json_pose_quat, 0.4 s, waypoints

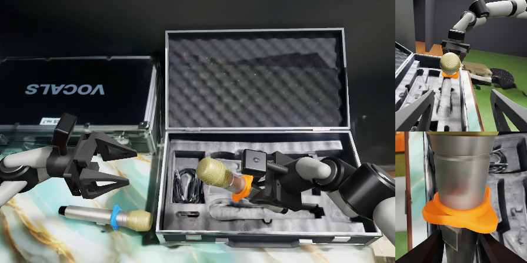R 459 -163 170, 3 60 -80, 100 -6 0, 34. L 449 81 284, -2 -100 -4, -99 1 17, 61. Camera 191 -84 785, 56 7 -83, 6 -100 -4
{"right": {"position": [0.459, -0.163, 0.170], "rotation": [0.216, -0.691, -0.650, -0.229], "gripper": 0.034}, "left": {"position": [0.449, 0.081, 0.284], "rotation": [0.534, 0.546, -0.469, 0.443], "gripper": 0.061}}

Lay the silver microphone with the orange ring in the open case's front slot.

{"right": {"position": [0.471, -0.197, 0.160], "rotation": [0.048, -0.707, -0.695, -0.121], "gripper": 0.000}, "left": {"position": [0.435, 0.135, 0.273], "rotation": [0.534, 0.556, -0.463, 0.437], "gripper": 0.062}}
